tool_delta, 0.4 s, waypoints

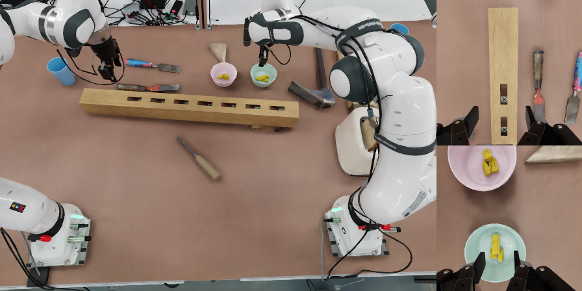R 194 960 866, -1 100 1, 8 -1 100, 44. L -370 832 690, 1 100 0, 8 0 100, 70. Camera 1073, 1 90 43, 100 -1 0

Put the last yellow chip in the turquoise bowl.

R485489426502498500527 L500500500500500500499
